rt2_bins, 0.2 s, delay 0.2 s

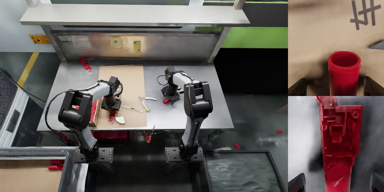R 342 -190 186, 2 1 -100, -86 -50 -3, 70. L 269 167 183, -1 1 -100, -18 -98 -1, 62. Camera -184 -7 1077, 53 -2 -85, -1 -100 2

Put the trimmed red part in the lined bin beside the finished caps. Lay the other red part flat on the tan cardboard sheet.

0 128 128 128 128 128 128 74 128 128 128 128 128 128 95
